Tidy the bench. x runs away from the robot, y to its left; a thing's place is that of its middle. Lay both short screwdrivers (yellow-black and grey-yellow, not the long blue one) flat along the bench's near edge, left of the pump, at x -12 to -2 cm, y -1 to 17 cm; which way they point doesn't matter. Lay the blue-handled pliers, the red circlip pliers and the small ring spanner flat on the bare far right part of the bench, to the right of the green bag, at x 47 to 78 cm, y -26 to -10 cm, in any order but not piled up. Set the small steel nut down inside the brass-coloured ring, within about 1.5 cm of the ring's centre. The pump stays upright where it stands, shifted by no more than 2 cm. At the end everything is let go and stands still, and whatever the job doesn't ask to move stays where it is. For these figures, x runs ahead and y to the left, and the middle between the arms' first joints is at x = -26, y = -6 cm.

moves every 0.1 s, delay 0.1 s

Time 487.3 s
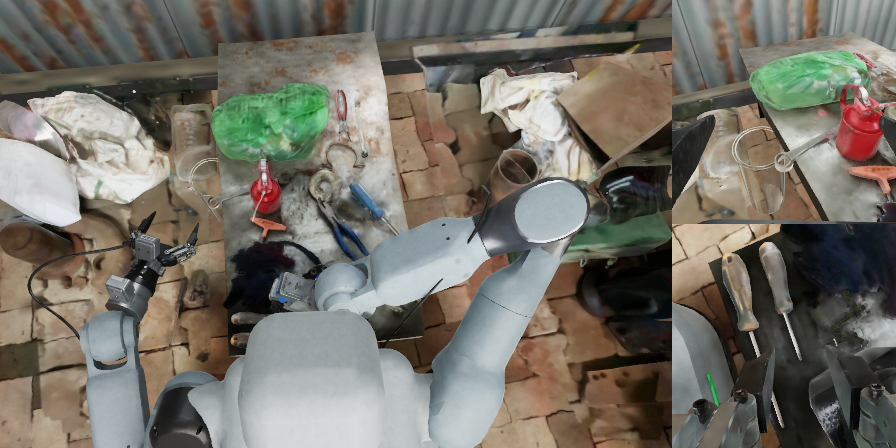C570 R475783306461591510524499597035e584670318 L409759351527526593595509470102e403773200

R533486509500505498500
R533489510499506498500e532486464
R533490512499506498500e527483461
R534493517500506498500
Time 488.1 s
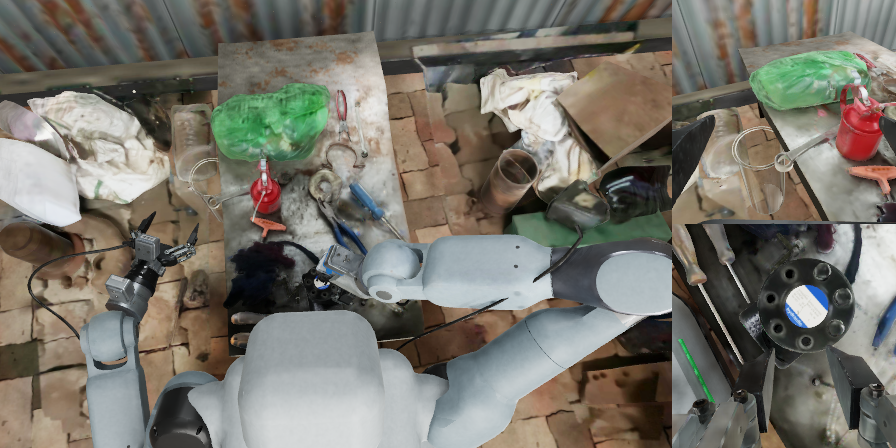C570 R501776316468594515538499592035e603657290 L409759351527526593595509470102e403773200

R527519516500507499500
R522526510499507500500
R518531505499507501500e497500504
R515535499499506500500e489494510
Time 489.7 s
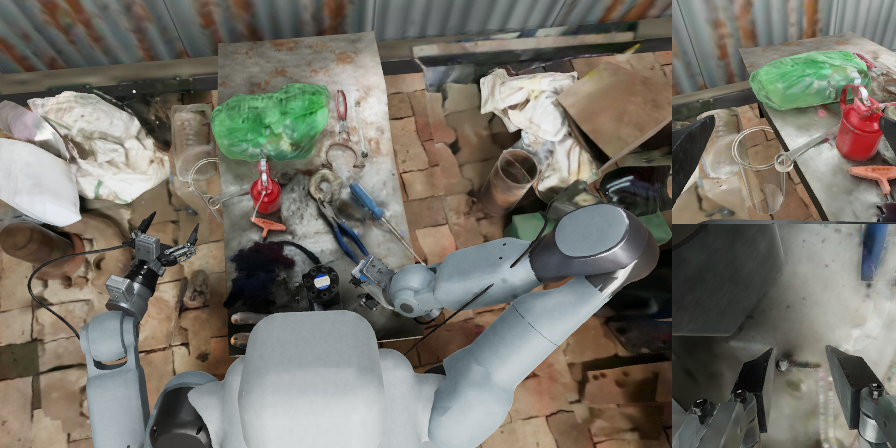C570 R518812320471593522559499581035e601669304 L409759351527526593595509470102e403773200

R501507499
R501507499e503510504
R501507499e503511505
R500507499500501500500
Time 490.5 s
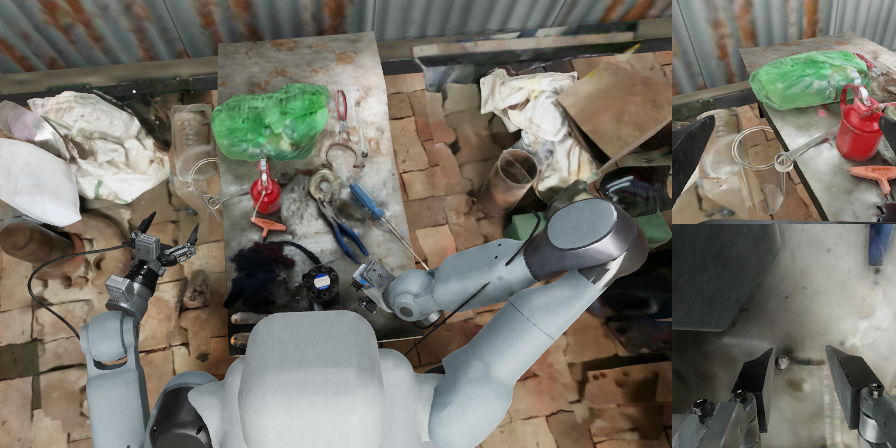C570 R519816319472593523560499580035e601674308 L409759351527526593595509470102e403773200

hold
R499505497501500500488
R498510494501500500488
R499509492499500500491
R499508492
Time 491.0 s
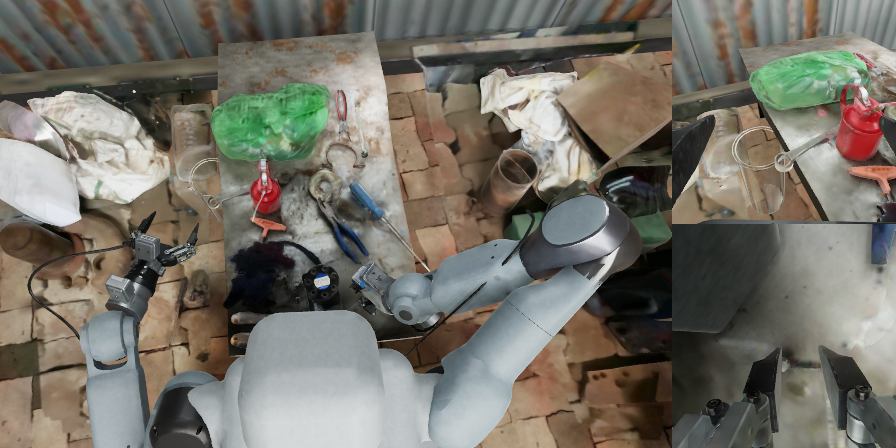C570 R519818319472593524561498580025e600676310 L409759351527526593595509470102e403773200

R499508494
R500508494
R501507496
R502505497
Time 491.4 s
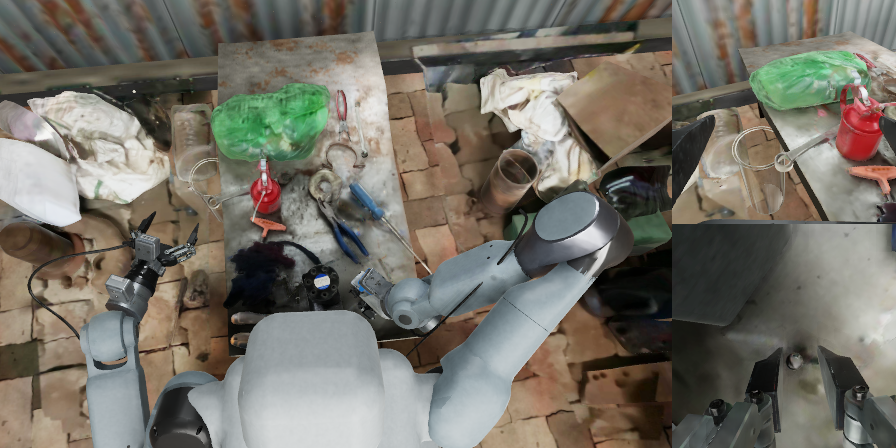C570 R518821317472593523560498580024e599679313 L409759351527526593595509470102e403773200

R501506497
R501506496
R501506496e503508502
R501503498e503506500
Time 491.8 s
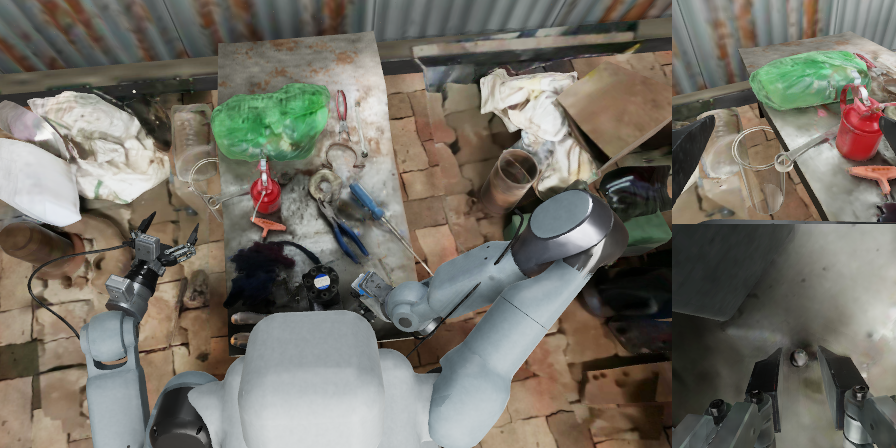C570 R518823316472593523560498580024e598681314 L409759351527526593595509470102e403773200

hold
hold
hold
hold
R500500500500500500476
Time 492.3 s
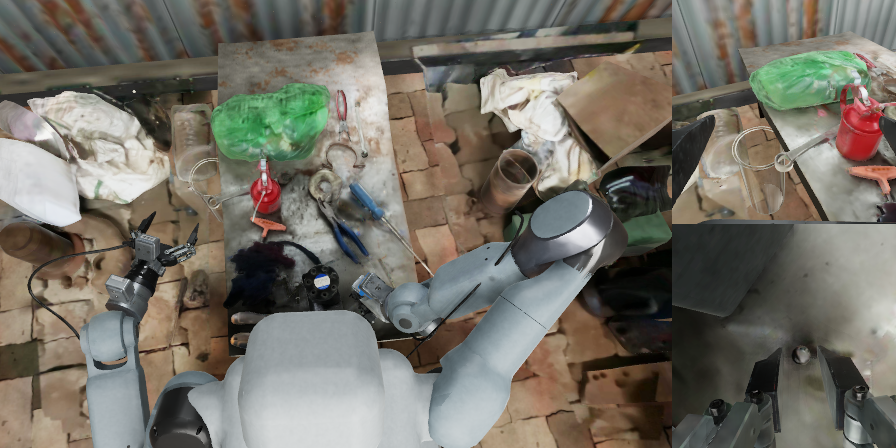C570 R519824315472593523560498580024e599682314 L409759351527526593595509470102e403773200

R500500500500500500476
R500500500500500500486
R500500500500500500489
R500500500500500500489
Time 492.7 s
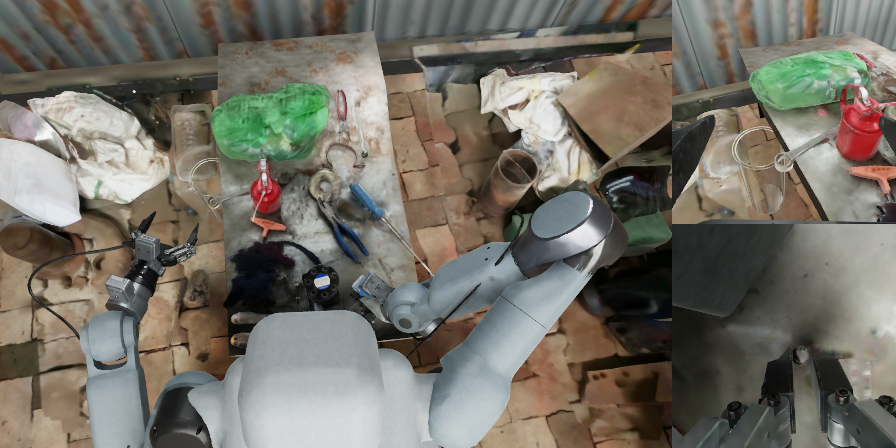C570 R519824315472593523560498580011e599681313 L409759351527526593595509470102e403773200

R500500500500500500489
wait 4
R500490503
R500480505
R495466516500502501490
R493459525500505501490
R490466535502506501490e506484483
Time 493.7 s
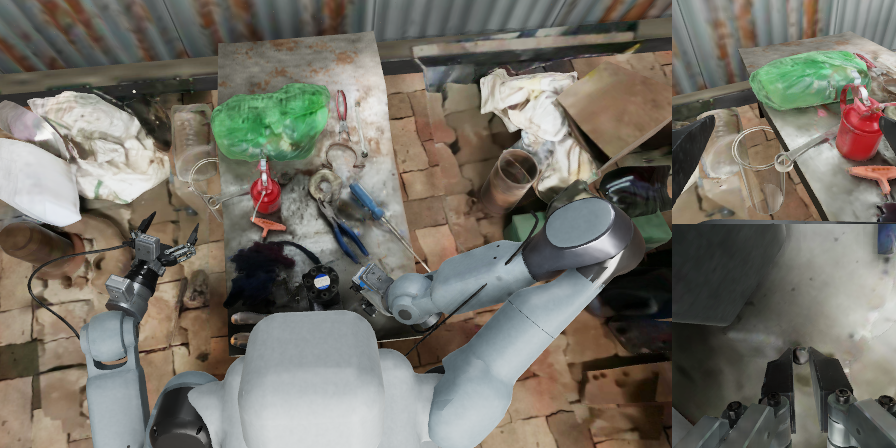C570 R519815319473594522563499578011e601676308 L409759351527526593595509470102e403773200

R490479537502506500490e501495496
R491490537501506500490
R490495538501506500490
R490499537500507500490
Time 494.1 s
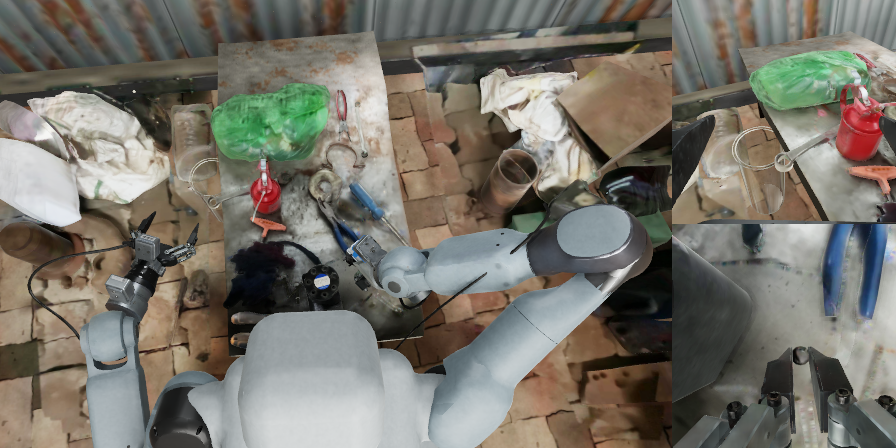C570 R515807333475593526569499572011e601672306 L409759351527526593595509470101e403773200

R489499537500508500490
R489499538500508500490
R489498538500508500490e486507515
R489498537501509499490e486508515
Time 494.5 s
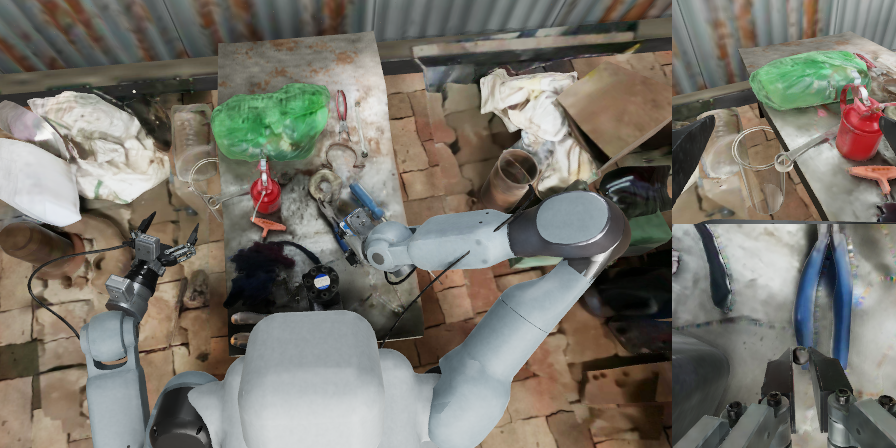C570 R511807347478594528577499564011e594672312 L409759351527526593595509470101e403773200

R488498537501509500490
R487497536500509500490
R488497538500510500490
R487496537501509500490
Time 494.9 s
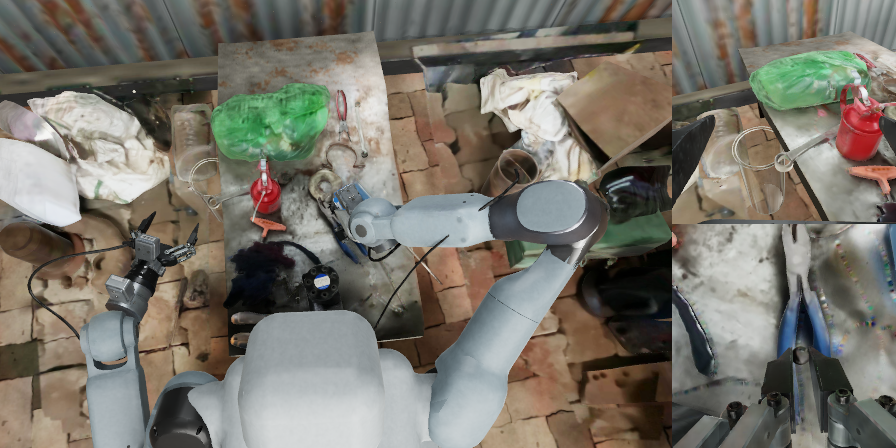C570 R508806361483594530585499553011e588674318 L409759351527526593595509470101e403773200

R488497537501510500490e487513514
R487497537501510500490e488517514
R486499536500510501490
R486502536501509501490
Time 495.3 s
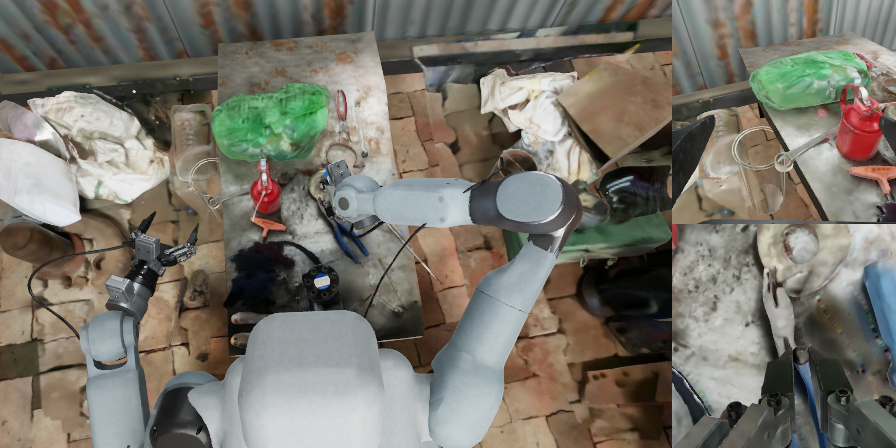C570 R503805374487594533591498540011e582679323 L409759351527526593595509470101e403773200

R488504536501509500490
R488510533501508500490e488531516
R488514533501508500490e492539516
R493513517499505501490
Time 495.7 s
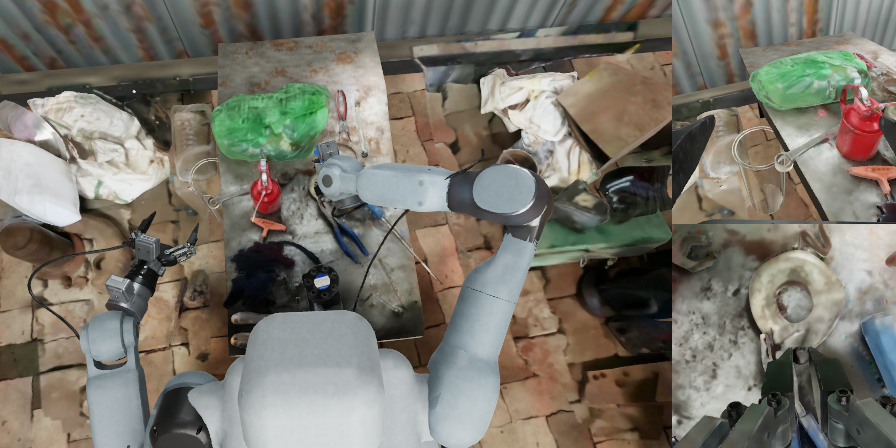C570 R499808388492593535596497529011e575685329 L409759351527526593595509470101e403773200

R494513513500504501490
R494516513501504501490
R494519512500503500490e496531507
R497512508e503529504
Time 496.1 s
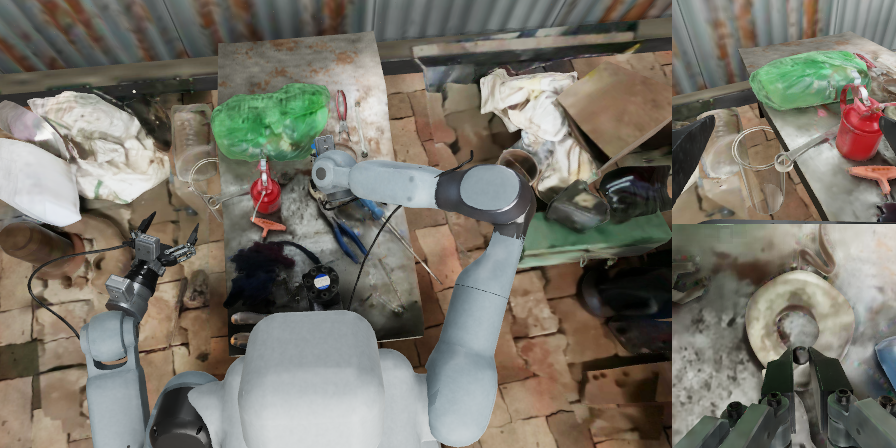C570 R497814394493593536597498524011e573694332 L409759351527526593595509470101e403773200

R497510504
R497509504
R498510503
R497510502e502517501
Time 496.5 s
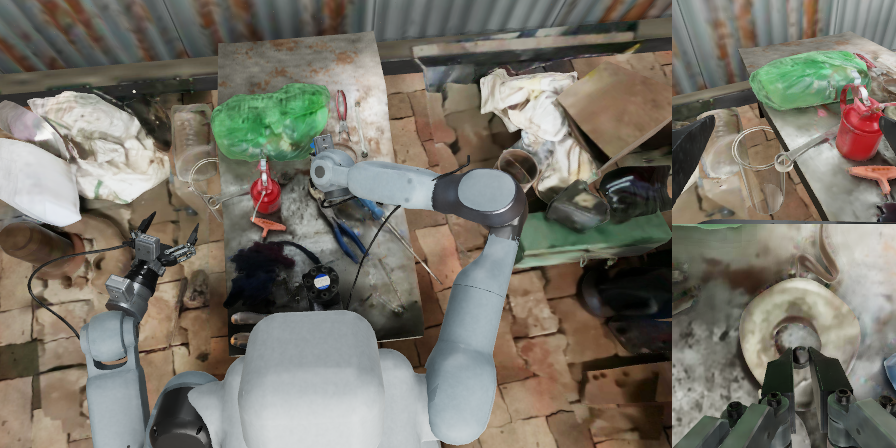C570 R496818396493593536597498522011e573702333 L409759351527526593595509470101e403773200

R499508502e503518500
R498508500
R499506502
R498507502
